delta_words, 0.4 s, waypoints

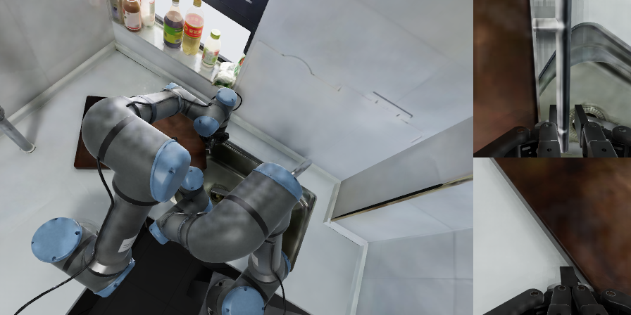R -94 994 370, -57 77 30, 47 0 88, 0. L 173 998 532, 1 99 -13, 100 0 10, 19. Camera 1210, 26 87 42, 96 -28 0

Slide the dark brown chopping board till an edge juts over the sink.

R left 8 away 8 tipaway 0 close 1 L right 3 near 7 tipnear 2 cw 3 close 1
